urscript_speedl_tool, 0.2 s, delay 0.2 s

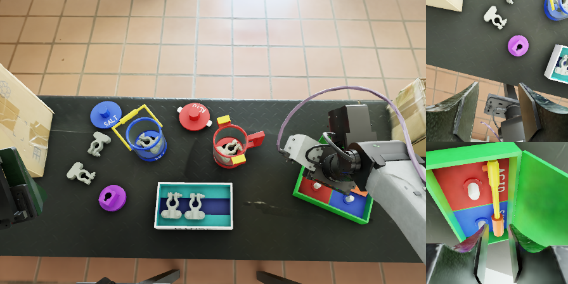R 291 633 168, 9 97 22, 43 -23 87, 26. L -303 441 85, -13 83 55, 97 0 23, 51. Camera 702, 0 93 38, 100 0 0

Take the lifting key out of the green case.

speedl(in_tool([0.000, -0.002, -0.001, 0.00, 0.00, 0.00]), a=5) # right
rq_move(182) # right
speedl(in_tool([0.000, 0.000, 0.000, 0.00, 0.00, 0.00]), a=5) # left
rq_move(107) # left
